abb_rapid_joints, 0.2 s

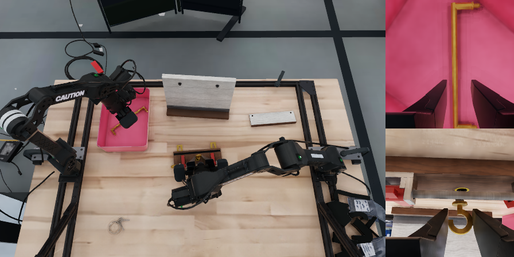R joints 13 140 106 -64 52 -79, 30 -6 46, 79 10 -61, -13 99 -1, 22. L joints 51 87 49 -42 2 11, 207 278 58, 10 -14 -99, -77 -63 1, 21. Camera -305 10 1041, 41 0 -91, 0 -100 -1
T_ROB_R: MoveAbsJ [13.5,140.5,105.8,-64.4,51.8,-79.3], vmax, fine, tool0;
T_ROB_R: g_MoveTo 22.0;
T_ROB_L: MoveAbsJ [51.2,87.4,48.7,-41.9,2.5,10.9], vmax, fine, tool0;
T_ROB_L: g_MoveTo 21.1;

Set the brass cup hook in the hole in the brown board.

T_ROB_R: MoveAbsJ [13.5,140.5,104.8,-62.9,51.8,-79.2], vmax, fine, tool0;
T_ROB_R: g_MoveTo 0.0;
T_ROB_L: g_MoveTo 19.8;
